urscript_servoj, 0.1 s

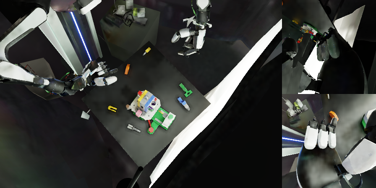R joints -52 -49 46 87 -35 29, 299 -66 112, 79 56 -24, 53 -44 73, 75, tips 32 126 71, 38 24 79, 22 74 5, 36 74 -9, 47 74 -25. L joints 27 -47 88 122 -41 -121, 422 247 135, -15 -98 -14, 70 -1 -71, 54, tips 43 -113 77, 42 -32 80, 28 -73 16, 41 -70 3, 56 -67 -11. Camera 691 -271 1244, -19 19 -96, 70 71 0
servoj([-0.9160, -0.8608, 0.7983, 1.5142, -0.6078, 0.5071]) # right
rq_move(52) # right
set_thumb([0.032, 0.126, 0.071]) # right
set_index([0.038, 0.024, 0.079]) # right
set_middle([0.022, 0.074, 0.005]) # right
set_ring([0.036, 0.074, -0.009]) # right
set_little([0.047, 0.074, -0.025]) # right
servoj([0.4760, -0.8189, 1.5434, 2.1306, -0.7223, -2.1171]) # left
rq_move(109) # left
set_thumb([0.043, -0.113, 0.077]) # left
set_index([0.042, -0.032, 0.080]) # left
set_middle([0.028, -0.073, 0.016]) # left
set_ring([0.041, -0.070, 0.003]) # left
set_little([0.056, -0.067, -0.011]) # left

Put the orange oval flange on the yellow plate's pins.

servoj([-0.9598, -0.9300, 0.7678, 1.7092, -0.6311, 0.5529]) # right
rq_move(38) # right
set_thumb([0.032, 0.125, 0.071]) # right
set_index([0.038, 0.025, 0.079]) # right
servoj([0.4760, -0.8189, 1.5421, 2.1306, -0.7209, -2.1174]) # left
rq_move(93) # left
set_thumb([0.043, -0.112, 0.077]) # left
set_index([0.042, -0.033, 0.080]) # left
